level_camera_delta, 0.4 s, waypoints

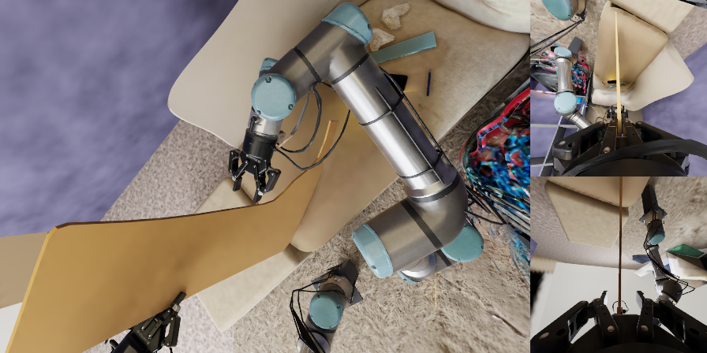R -331 593 1, -43 33 -84, 89 0 -45, 62. L -452 486 -239, 39 53 75, -89 0 45, 8. Camera 1207, -42 90 7, 91 42 0

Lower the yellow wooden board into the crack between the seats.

R469525444498496499487 L499500501500500500492
